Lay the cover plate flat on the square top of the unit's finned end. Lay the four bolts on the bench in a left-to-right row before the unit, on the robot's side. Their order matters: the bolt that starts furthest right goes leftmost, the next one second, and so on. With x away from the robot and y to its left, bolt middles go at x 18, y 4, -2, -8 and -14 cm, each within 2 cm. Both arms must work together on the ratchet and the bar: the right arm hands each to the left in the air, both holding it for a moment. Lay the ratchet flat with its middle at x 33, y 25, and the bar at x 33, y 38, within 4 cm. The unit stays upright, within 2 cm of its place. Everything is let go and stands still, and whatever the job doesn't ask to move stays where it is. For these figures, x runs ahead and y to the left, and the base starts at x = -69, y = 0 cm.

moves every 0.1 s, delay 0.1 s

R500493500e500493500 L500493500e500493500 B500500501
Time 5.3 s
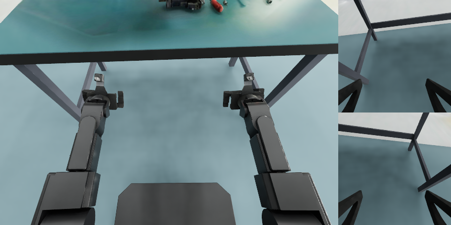C559 R574625355508552585599486499099e581603237 L436625355487552585599515506099e434602237

R500487500e500486500 L503487499e501486500
R500480500e500479500 L503480499e501479499
R500475500e500474500 L502474499e501474500
R500470500e500470500 L502470500e501470500
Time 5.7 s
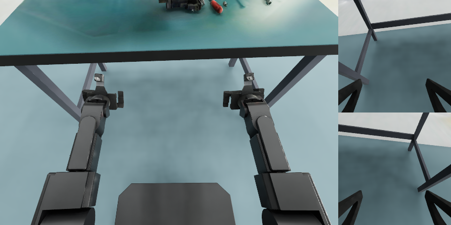C559 R574625347508552585599486499099e581604229 L435626347488552585599515505099e433603229

R500466500e500466500 L503466500e501466500
R500462500e500462500 L502462500e501462500
R499458501e500458500 L501458500e501458499
R500458501e500454500 L500457501e501454499
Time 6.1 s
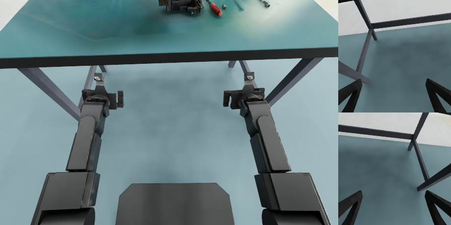C560 R571625351508553585599486499099e578606234 L432626351487553584599515506099e430605233

R500458501e499450499 L501458501e502450499
R500458502e497447499 L503458501e504447499
R499457502e496443499 L504457502e505443499
R500456502e496439499 L504456502e506440499
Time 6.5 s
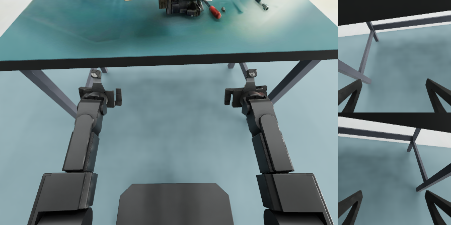C559 R573620351508553584599486499099e582603234 L434620350487553584599515506099e432602233

R500455503e495435499 L503456502e507436499
R500462504e494439499 L503462502e509439499
R499469504e492442499 L504470502e510443498
R500468503e492438498 L503469502e511439498
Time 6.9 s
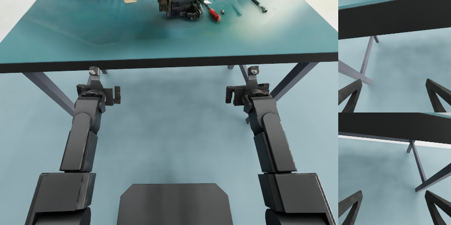C560 R572617348509552585599486498099e580603231 L433618350488552585599515505099e428602233

R500471502e492441498 L503473501e511442498
R500467502e492437498 L503468501e511438498
R500471502e492440498 L503471501e511441498
R500467503e492436498 L503467502e511437498
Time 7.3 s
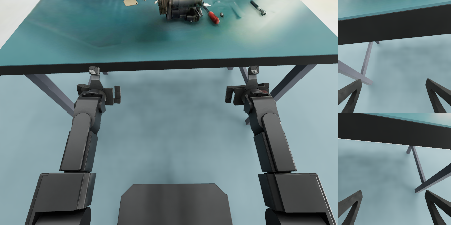C560 R574621350509552585599486498099e582607233 L434622351488553584599515505099e430606234

R500470502e492439498 L503470502e511440498
R500472503e492442498 L503473502e511443498
R500469502e491438498 L503470501e511439498
R500471502e491441498 L503473501e510442498
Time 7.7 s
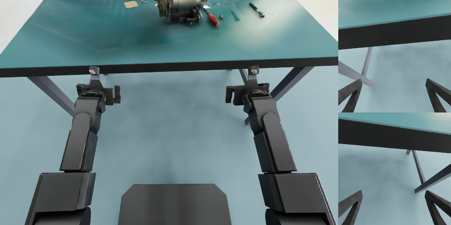C559 R571619352508552585599486499099e580605235 L432619351487552584599515506099e428604234

R500468502e491437498 L503469501e511438498
R501471502e492440498 L503472501e511441498
R500467502e492436498 L503468501e511437498
R500470502e491439498 L503471501e511440498
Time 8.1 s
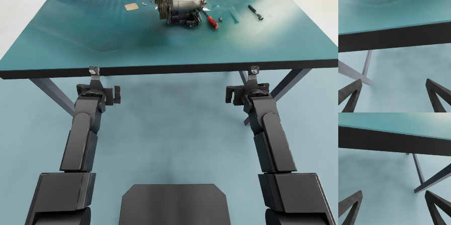C560 R574619350509552585599486498099e583605233 L435620351487552584599515505099e431604234

R500472503e491442498 L503473501e511443498
R500469503e491438498 L503470501e511439498
R501472502e491441498 L503473501e511442498
R501467502e491437498 L503469501e511438498
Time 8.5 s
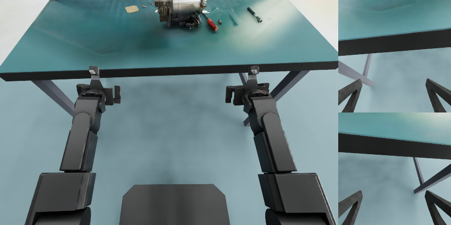C560 R572620349508552585599486499099e581606232 L433620350487552584599515505099e429605232

R501471502e491440498 L503472501e511441498
R500467502e491436498 L503468501e511437498
R501470502e491439498 L503471501e511440498
R500472503e491442498 L503473501e511443498
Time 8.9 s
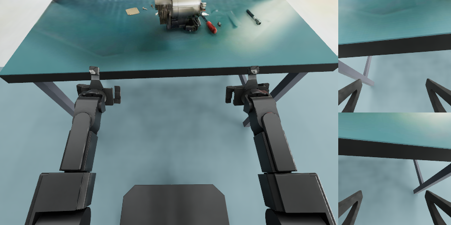C560 R574618346508553585599486499099e584604229 L435619346487553584599515506099e432603229

R501469502e491438498 L503470501e511439498
R501472502e491441498 L503473501e511442498
R501468502e491437498 L503469501e511438498
R501471502e491440498 L503472501e511441498
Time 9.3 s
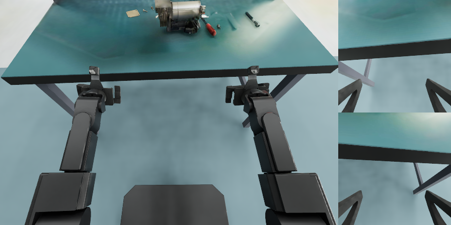C559 R572618353507552585599486500099e583604236 L433618352486552584599515507099e431603234

R501467502e491436498 L503468501e511437498
R501470502e491439498 L503471501e511440498
R501473503e491442498 L503473501e511443498
R501469502e491438498 L503469501e511439498
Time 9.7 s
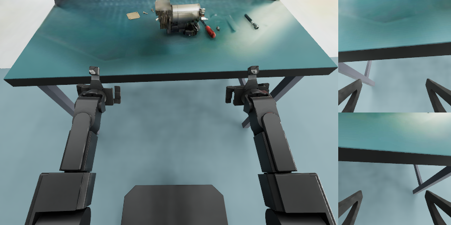C560 R571616348508552585599486499099e580602231 L432617348487552584599515506099e428601231

R501472502e491441498 L503473501e511442498
R501468502e491437498 L503469501e510438498
R501471502e491440498 L503472501e511441498
R500467502e491436498 L503468501e511437498
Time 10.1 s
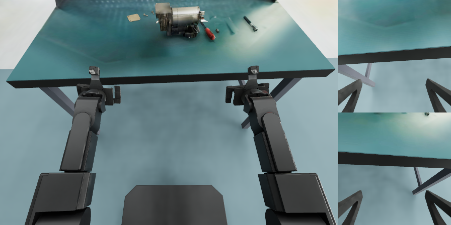C559 R575619351508552585599486499099e584604234 L436619351487552584599515506099e432604234

R501470502e491439498 L503471501e511440498
R501473503e491442498 L503473502e511443498
R501469503e491438498 L503469501e511439498
R500472502e491441498 L503473501e510442498
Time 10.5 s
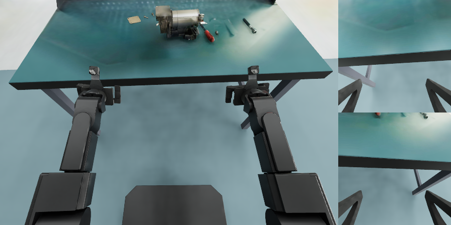C560 R572618349508552585599486499099e582604232 L433619349487552584599515506099e430603232

R501468502e491437498 L503469501e511438497
R501471502e491440498 L503472501e511441498
R501471502e491441498 L503472501e511442498
R501475502e491444498 L503475501e511445498
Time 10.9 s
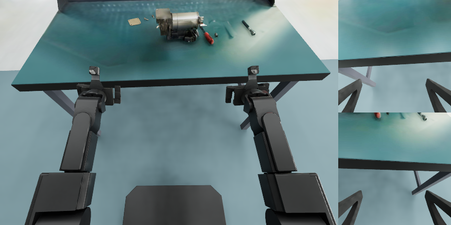C559 R572617353508552585599486499099e581603236 L433618353487552584599515506099e429602236

R501477502e491447498 L503478501e511448498
R500481501e492450498 L502481500e510450498
R501483501e492452498 L503485499e510453498
R500484500e492455498 L504485499e510456498
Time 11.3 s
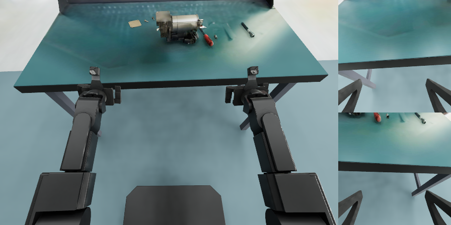C560 R572620350509551586599486498099e580605232 L433620351488551585599515504099e429604234

R500485500e492458498 L504486499e510459498
R500484500e493461498 L503485500e508462498
R500484500e494464498 L501484499e506464498
R501484500e495467498 L500484499e505467498
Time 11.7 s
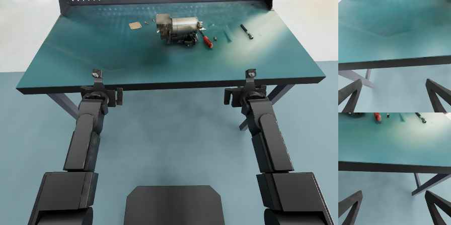C559 R571620350508552585599486499099e579602233 L433621351488552585599515505099e429602233

R500484499e496469498 L500484500e505470499
R500484499e497472498 L500485499e504472499
R500484499e498475499 L498484499e502475499
R500484499e498478499 L499484499e501478499
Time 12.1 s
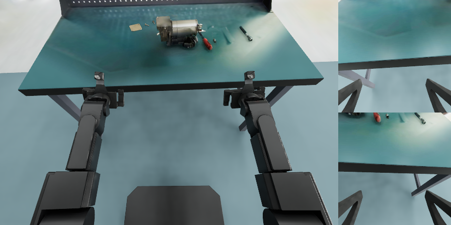C559 R573620351509551585599486498099e579599233 L435620353489552585599515504099e431599235

R500485499e499481499 L499485499e501481499
R500486500e499483499 L500487499e501484499
R500489500e499486499 L500489499e501487499
R500492500e499489499 L500493499e501490499
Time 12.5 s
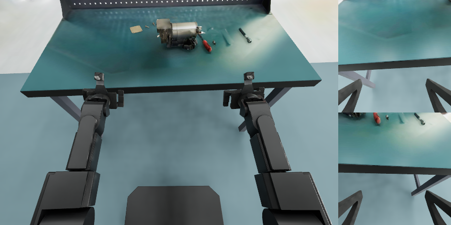C560 R573626349509552585599486498099e579605231 L435626351489552585599515504099e431605233

R500495499 L500496499
R500497500 L500497500
hold
hold
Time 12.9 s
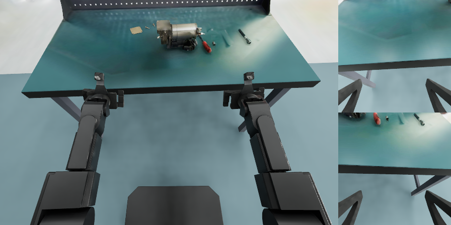C560 R571625351507552585599486501099e580604234 L433625350487552584599515506099e432603232

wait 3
B505499500
B510499500
B515499501
B518498501
B520498501
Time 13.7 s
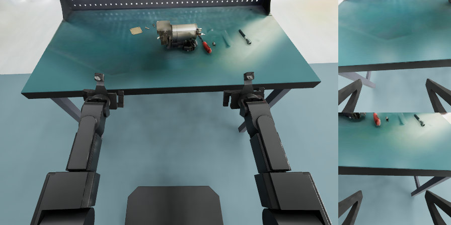C560 R571625353507552585599486501099e581604235 L433626350487552584599515506099e432603233

B520497500
B520497500
B520497501
B520497501
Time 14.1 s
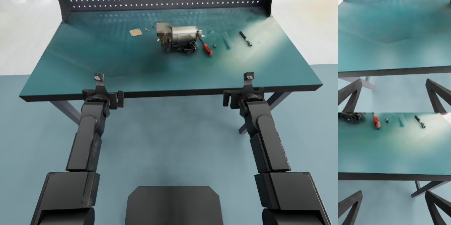C559 R572628352508552585599486499099e580607234 L434629352488552584599515505099e432607234

B520497501
B520497501
B520497501
B520497500
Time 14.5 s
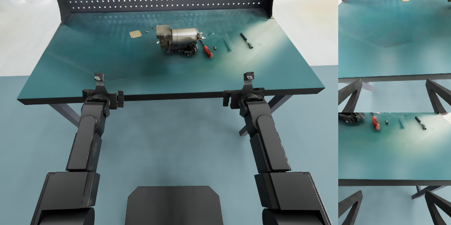C560 R573626352508552585599486500099e581605234 L435627351488552584599515505099e433605233

B520497500
B520497501
B520497501
B520497501
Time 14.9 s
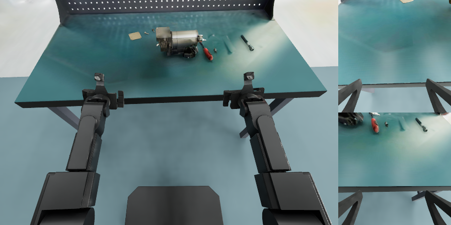C560 R571628348507552585599486500099e580608231 L433629346487552584599515506099e432607228

B520497501
B520497501
B520497501
B521497500
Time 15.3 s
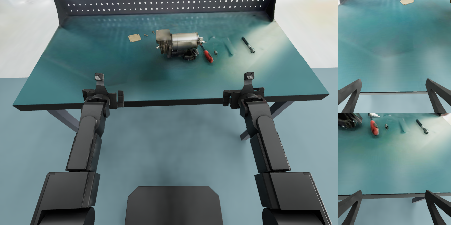C560 R573627352510552585599486497099e578606234 L435628355490552585599515503099e430606237

B521497501
B521497501
B520497501
B520497501
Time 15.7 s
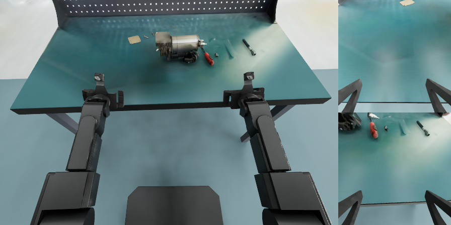C560 R570625353508552585599486499099e578604235 L432626352488552584599515505099e430604234

B520497500
B520497500
B520497501
B520497501
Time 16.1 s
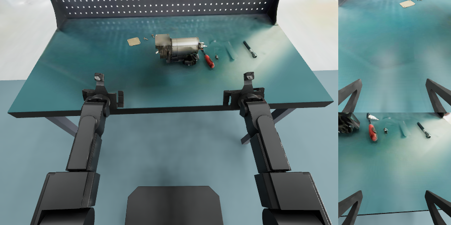C559 R575626351508552585599486499099e582605233 L437627351488552585599515505099e434605233

B520497501
B520497501
B520497501
B520497500
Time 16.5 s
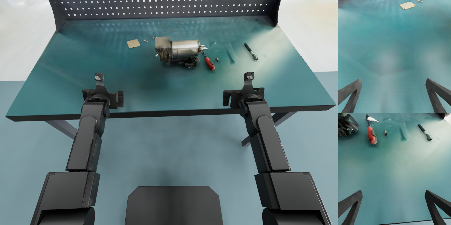C560 R572628354508552585599486499099e580607236 L434628354488552584599515505099e431606236

B520497501
B520497501
B520497500
B520497501
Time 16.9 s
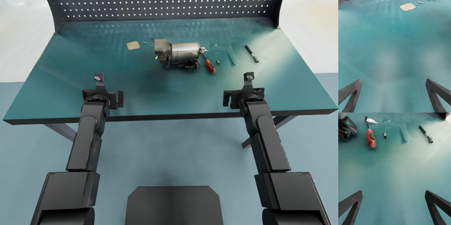C560 R572626354508552585599486499099e580605236 L434626353488552584599515505099e432604235

B520497501
B520497501
B520497501
B520497501
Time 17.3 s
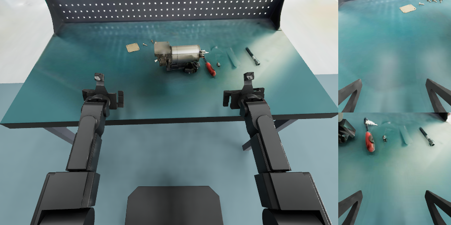C560 R573627351508552585599486499099e581606233 L435628351488552584599515505099e433605233

B520497501
B520497500
B520497500
B520497501
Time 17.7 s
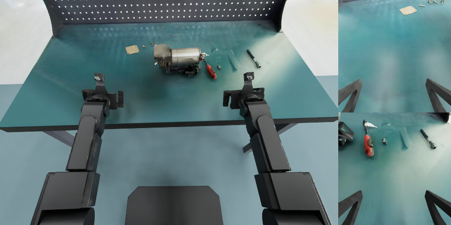C560 R573626353508552585599486499099e580605235 L435627353488552584599515505099e432605235

B521497501
B521497501
B521497501
B520497500
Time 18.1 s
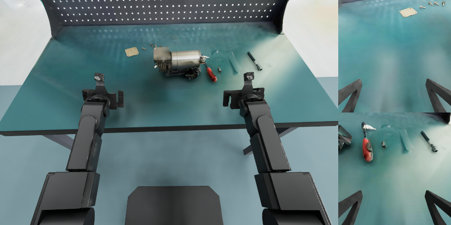C560 R571625352509552585599486498099e578605234 L433626352489552585599515504099e430604235

B520497500
B520497501
B520497501
B520497501
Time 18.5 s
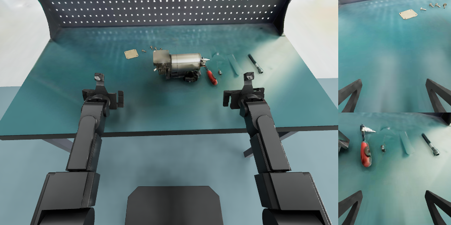C560 R571627352508552585599486499099e578606234 L433628353488552584599515505099e430606235

B520497501
B520497501
B520497501
B520497501
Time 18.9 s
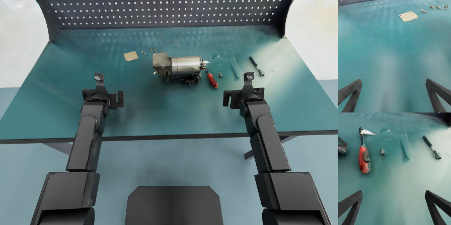C559 R570628351508552585599486500099e578607233 L432629350488552584599515505099e429607233

B520497500
B520497500
B520497501
B520497501
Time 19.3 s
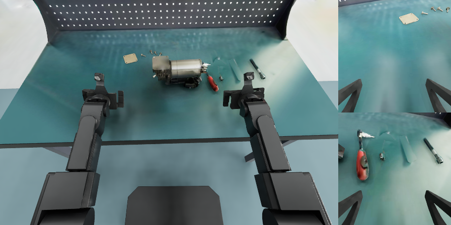C560 R567625354508552585599486499099e575604237 L429626354488552584599515505099e427604236

B520497501
B520497501
B520497501
B520497500
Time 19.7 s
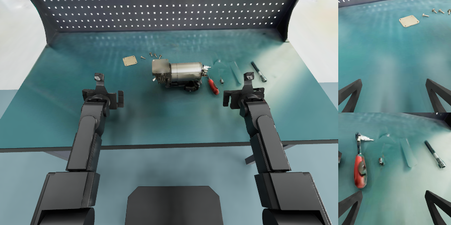C559 R572627353508552585599486499099e579606235 L434628353488552584599515505099e431606235

B520497500
B520497501
B520497501
B521497501
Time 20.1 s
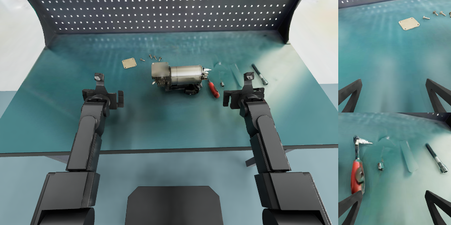C559 R573627356508552585599486500099e581606238 L435628356488552584599515505099e433605238

B521497501
B521497501
B520497501
B520497500
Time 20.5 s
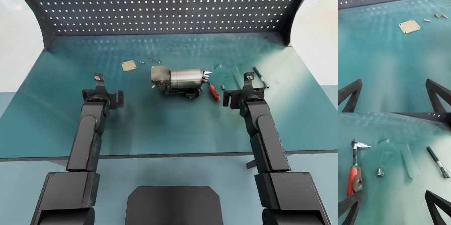C560 R575627357507552585599486500099e583606239 L437627356487552584599515506099e435605238

B520497500
B520497501
B520497501
B520497501
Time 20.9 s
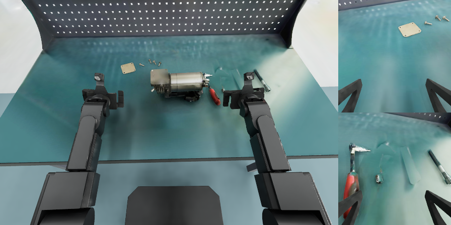C559 R574625352509552585599486498099e580604234 L436626353489552585599515504099e432604235

B520497501
B520497501
B520497501
B520497501
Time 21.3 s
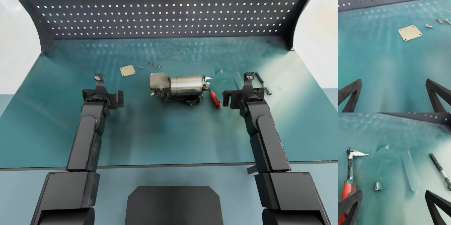C560 R575628350508552585599486499099e582607232 L437629350488552585599515505099e434606232

B520497500
B520497500
B520497501
B520497501
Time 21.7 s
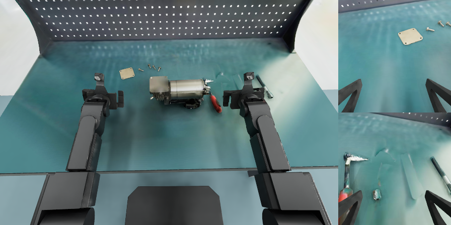C560 R572626348508552585599486499099e579605230 L434627348488552584599515505099e431604230

B520497501
B520497501
B520497501
B520497501
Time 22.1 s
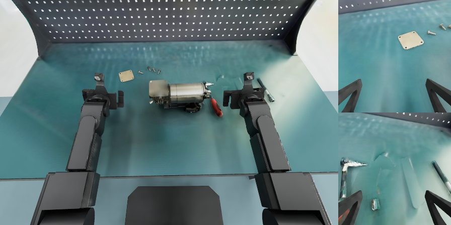C560 R572627348509552585599486498099e578607230 L434628350489552585599515504099e430606232

B520497501
B520497500
B520497500
B520497501
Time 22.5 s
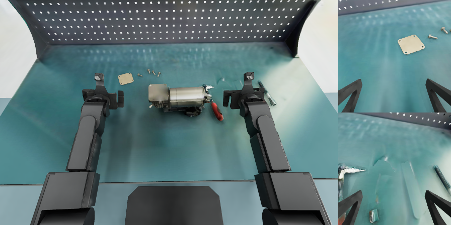C559 R572626355508552585599486500099e580605237 L434627354488552584599515505099e432604236

B520497501
B520497501
B520497501
B520497500
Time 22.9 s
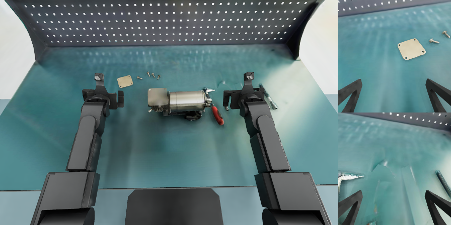C559 R572627354507552585599486500099e581606236 L434628352487552584599515506099e432606234

B520497500
B520497501
B520497501
B521497501
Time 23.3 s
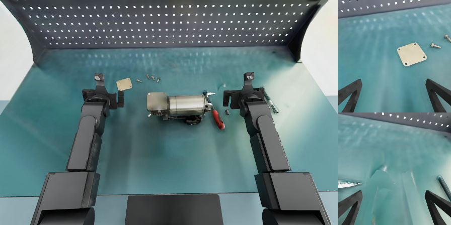C560 R571626352508552585599486499099e579605234 L433627351488552584599515505099e431604234

B521497501
B520497501
B520497500
B520497500
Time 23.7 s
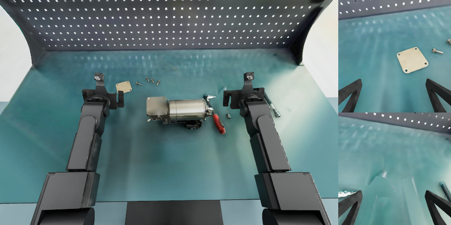C559 R574626353508552585599486499099e582605235 L436627353488552584599515505099e434604235

B520497501
B520497501
B520497501
B520497501
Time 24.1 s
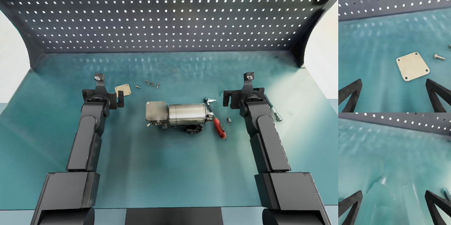C560 R570630353509552585599486498099e577610235 L432631354489552585599515504099e428609236

B520497501
B520497501
B520497500
B520497500
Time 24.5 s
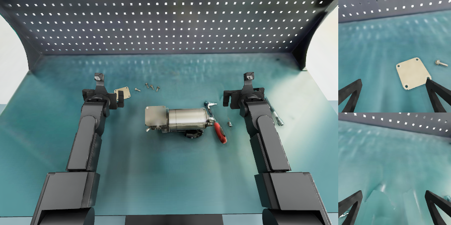C559 R571629354509552585599486499099e578608236 L433630355488552585599515504099e429608237

B520497501
B520497501
B520497501
B520497500
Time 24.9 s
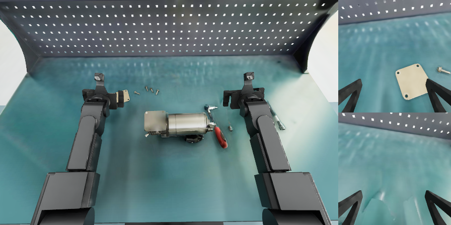C560 R567628354508552585599486499099e575607236 L429628354488552585599515505099e427606236

B520497500
B520497501
B520497501
B520497501
